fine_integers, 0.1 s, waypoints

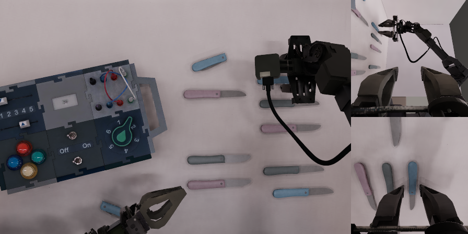R 457 -369 26, -1 0 -100, 100 -1 -1, 36. L 216 -78 196, 50 -87 1, 0 1 100, 44. Camera 301 -4 844, 8 -11 -99, -4 -99 11
45698,-36881,2556,-22249,-22056,106,3570,21552,-7797,19555,15199,4114,4054,4416

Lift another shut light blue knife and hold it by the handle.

46391,-35757,7204,-22348,-22144,14,3843,21548,-7790,19548,15293,4118,4152,4426
